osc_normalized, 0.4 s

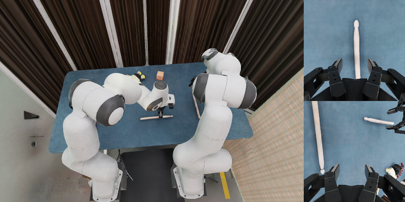R 532 -343 149, -3 56 -83, -1 83 56, 53. L 378 -97 72, 1 -3 -100, -100 1 -1, 55. Camera -169 -24 1135, 52 -1 -86, -4 -100 -1

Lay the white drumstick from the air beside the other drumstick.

[0.031, 0.019, 0.026, 0.063, 0.008, 0.000, -0.37, -0.011, -0.073, -0.002, -0.001, 0.004, 0.061, -0.29]
